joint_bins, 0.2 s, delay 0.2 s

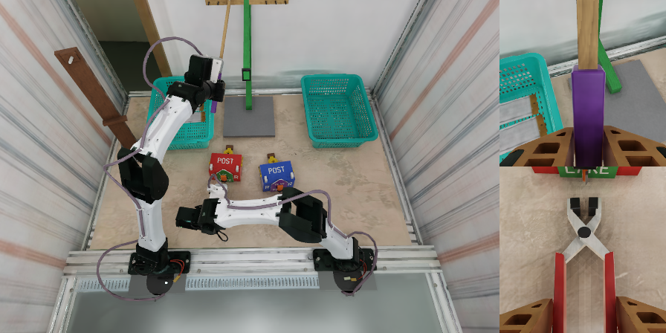R joints 81 125 96 -56 34 81, 168 105 51, 56 -3 -83, -4 -100 1, 40. L joints -22 115 116 -38 -5 -3, 538 112 263, 76 -21 -62, -27 -96 -2, 16. Camera -172 -3 950, 49 0 -87, -1 -100 -1

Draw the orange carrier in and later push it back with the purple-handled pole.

124 101 111 123 128 122 63 128 128 128 128 128 128 0
